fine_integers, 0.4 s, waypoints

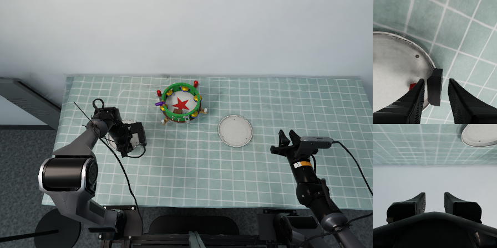R 293 -295 171, 92 0 -39, 0 100 0, 29. L 272 293 41, -15 -4 -99, -94 -29 15, 30. Camera 36 50 851, 39 1 -92, 2 -100 0
29275,-29519,17077,-23,19702,46,2942,27240,29283,4100,24260,-17947,-1438,2991

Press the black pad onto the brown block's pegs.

29264,-29530,17074,-38,19704,39,3000,27052,29273,2590,24336,-17860,-1382,3108
